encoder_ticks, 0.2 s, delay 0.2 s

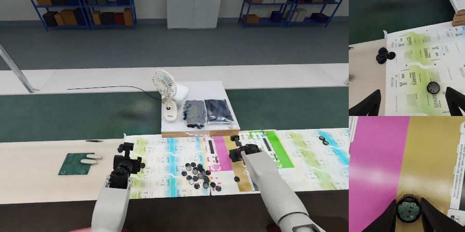R joints -20 -13 10 54 -2 -43 16, 686 -279 16, 46 11 -88, 22 -98 -1, 29. L joints -7 9 -1 -97 -1 38 0, 591 277 152, 79 6 -61, -4 -99 -15, 75. Torso joints -205. Base. Camera 158 62 900, 69 0 -72, 0 -100 0
1824,1898,2166,2666,2028,1556,2232,29,1971,2146,2036,948,2041,2480,2051,75,-205,0,0,2048

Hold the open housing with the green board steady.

1837,1839,2186,2756,2011,1527,2360,19,1962,2168,1999,978,2041,2336,2096,52,-205,0,0,2048
